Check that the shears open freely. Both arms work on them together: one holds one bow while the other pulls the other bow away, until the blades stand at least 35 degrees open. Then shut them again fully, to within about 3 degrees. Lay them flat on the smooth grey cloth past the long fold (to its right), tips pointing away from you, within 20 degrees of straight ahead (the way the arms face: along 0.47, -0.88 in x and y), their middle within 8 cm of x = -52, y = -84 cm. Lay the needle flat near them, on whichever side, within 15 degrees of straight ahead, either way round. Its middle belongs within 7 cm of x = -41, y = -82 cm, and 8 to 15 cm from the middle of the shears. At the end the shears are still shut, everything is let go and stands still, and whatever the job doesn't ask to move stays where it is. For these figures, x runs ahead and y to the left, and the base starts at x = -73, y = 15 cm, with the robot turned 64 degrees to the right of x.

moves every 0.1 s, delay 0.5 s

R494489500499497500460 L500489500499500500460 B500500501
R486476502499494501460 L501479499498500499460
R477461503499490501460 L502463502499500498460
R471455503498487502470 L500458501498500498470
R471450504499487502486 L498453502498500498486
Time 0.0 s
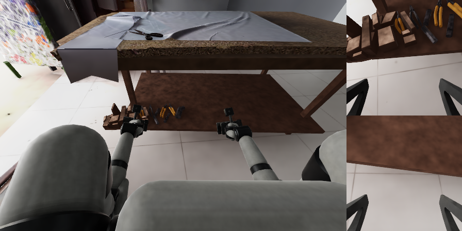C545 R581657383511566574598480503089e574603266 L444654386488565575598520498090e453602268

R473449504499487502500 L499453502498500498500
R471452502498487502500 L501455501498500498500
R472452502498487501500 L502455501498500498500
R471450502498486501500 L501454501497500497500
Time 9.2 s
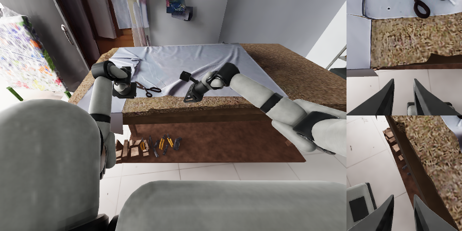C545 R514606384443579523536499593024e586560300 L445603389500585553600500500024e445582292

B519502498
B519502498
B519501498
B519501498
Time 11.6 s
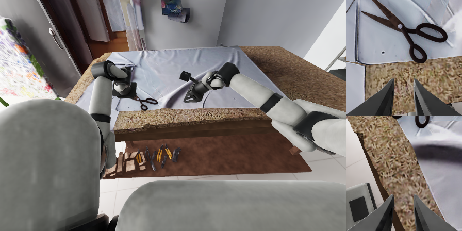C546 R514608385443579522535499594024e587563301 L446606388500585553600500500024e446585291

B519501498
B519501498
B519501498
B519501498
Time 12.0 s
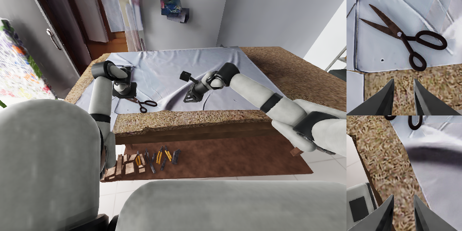C546 R517610383443579523536499593024e589565299 L448607386500585553600500500024e448586290

B519501498
B519500498
B519500498
B519500498
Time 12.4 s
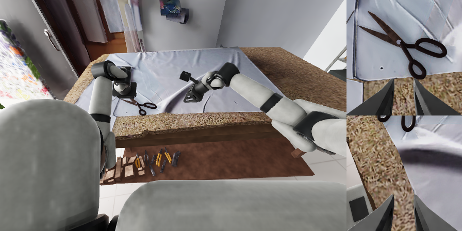C546 R515611381443579523537499593024e587565296 L447608386500585553600500499024e446587289

B519500498
B519500498
B519500498
B519500498
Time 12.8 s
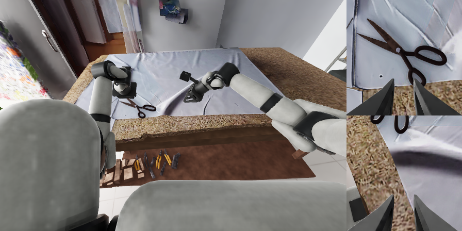C546 R515608383443579523536499593024e587562299 L446605387500585553600500500024e446584290

B519500498
B519500498
B519500498
B519500498
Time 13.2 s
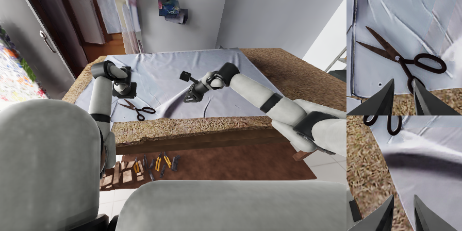C546 R514610384443579523536499593024e587564299 L446607388500585553600500500024e445586291

B519500498
B519501498
B519501498
B519500498
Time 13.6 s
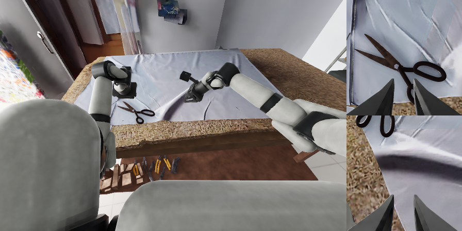C546 R514608382442579522535499594024e587563298 L446606385500585553600500501024e446585288

B519500498
B519500498
B519500497
B519500498
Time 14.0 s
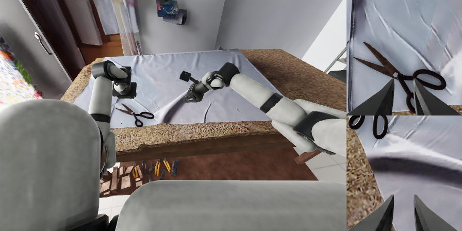C546 R515606382443579523536499593024e587561298 L447604387500585553600500499024e446583290

B519500498
B514500498
B510500499
B505500500
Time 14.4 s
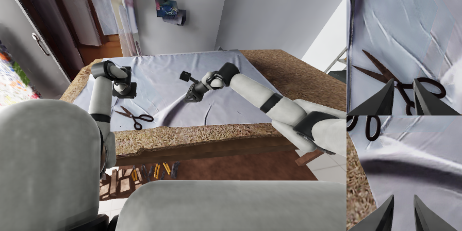C546 R514609378442579522535499594024e588563295 L445606381499585553600500501024e446585284

hold
hold
hold
R487503498 L492500502501500500500
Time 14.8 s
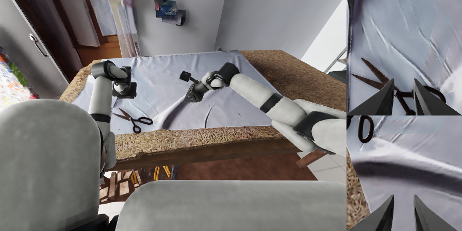C546 R513609381443579523536499593024e586564297 L445607385500585553600500500024e444586288

R474508497500502499500 L484502503502501499500
R464512495 L478504503503501498500
R463515494499502499500 L476505502503501499500e484495491
R465514495499503499500 L477506502502501498500e487496492
R475509496 L485504501
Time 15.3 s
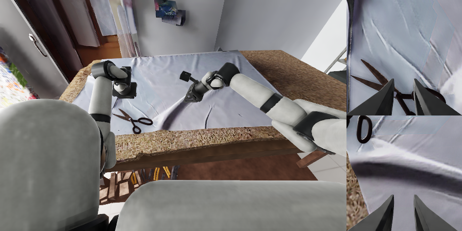C546 R513609381443579523536499593024e586564297 L445607385500585553600500500024e444586288

R475509496499502499500 L482501502502500499500
R473512497500503498500 L480502503503501499500
R464514493499502499500 L475504502502500499500
R472509494 L483504500
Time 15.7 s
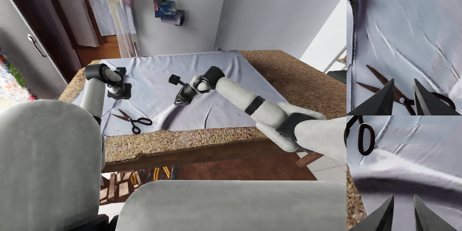C546 R500613380444579525539499592024e577568299 L438609387503582557600498497024e438584285

R475508497499502499500 L484504501501500499500
R473512498500503498500 L481502503503501498500
R464514493 L476505502503501498500
R473509493 L482504500
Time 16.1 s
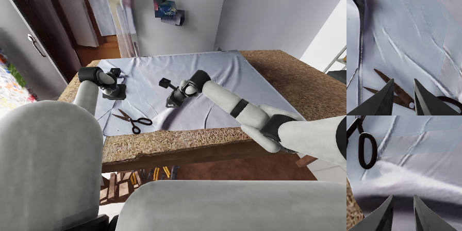C546 R491617379446580526542498591024e569571301 L433610388505580560600496496024e434583283

R478509496500501500500 L480504500501500499500
R480511499500502499500 L478503503503501499500e488488495
R478511496 L475503502502500499500e488487495
R484504498500501500500 L485500501
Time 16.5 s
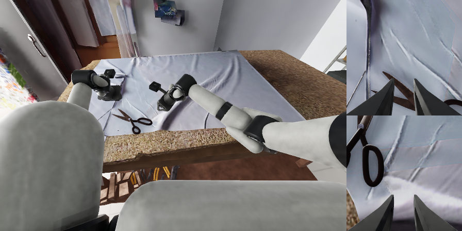C546 R478622378448581527544499590024e558573302 L426612389508578562600494495024e430580281

R488504499 L491498502502501499500
R490507499 L491496504503502499500
R491508499 L488499502
R492505499 L489500501501500500500
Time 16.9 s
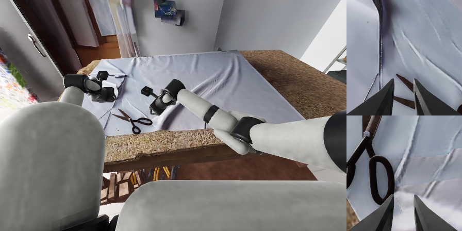C546 R469627376449582526545500589024e550574302 L417614390509576565600493495024e426578279

R492503499 L492496503
R493503500 L492496502502501499500
R494504500501501499500 L490498501
R494504500 L490497502
